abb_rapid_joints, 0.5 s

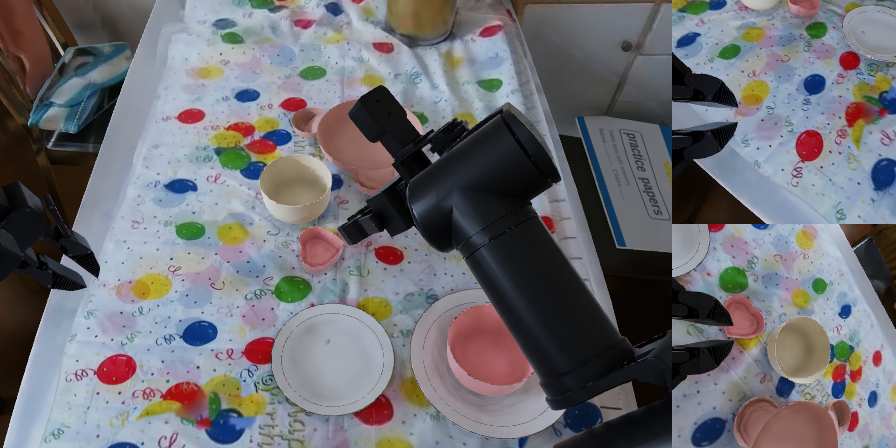R joints -39 -44 28 -102 -12 69 59, 533 -230 67, 29 49 -82, 77 -62 -10, 16. L joints -41 42 -40 -101 -24 -17 -84, 458 114 70, 11 -38 -92, -55 75 -38, 16. Camera 16 -203 699, 64 0 -77, 0 -100 0
T_ROB_R: MoveAbsJ [-38.7,-43.6,28.2,-102.0,-11.9,69.3,58.9], vmax, fine, tool0;
T_ROB_R: g_MoveTo 16.0;
T_ROB_L: MoveAbsJ [-41.5,41.7,-39.8,-100.8,-24.3,-16.8,-83.8], vmax, fine, tool0;
T_ROB_L: g_MoveTo 16.3;

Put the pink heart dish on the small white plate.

T_ROB_R: MoveAbsJ [-39.2,-41.8,28.5,-100.3,-11.0,69.5,58.1], vmax, fine, tool0;
T_ROB_R: g_MoveTo 25.0;
T_ROB_L: g_MoveTo 17.2;
